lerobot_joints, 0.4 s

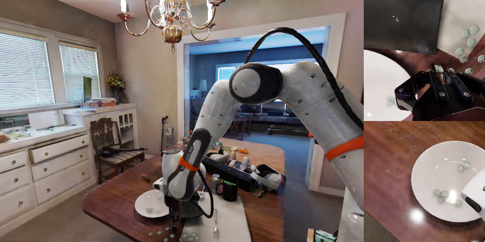R joints -5 40 6 -119 -12 160 -41, 562 19 15, -1 0 -100, -77 64 1, 17. Camera 123 515 621, 61 -77 -20, -78 -62 0
{"j1.pos": -5.5, "j2.pos": 40.1, "j3.pos": 6.0, "j4.pos": -119.0, "j5.pos": -11.7, "j6.pos": 159.7, "j7.pos": -41.1, "grip.pos": 19}

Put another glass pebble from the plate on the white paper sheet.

{"j1.pos": -8.0, "j2.pos": 34.8, "j3.pos": 8.3, "j4.pos": -119.4, "j5.pos": -10.3, "j6.pos": 154.6, "j7.pos": -42.9, "grip.pos": 56}
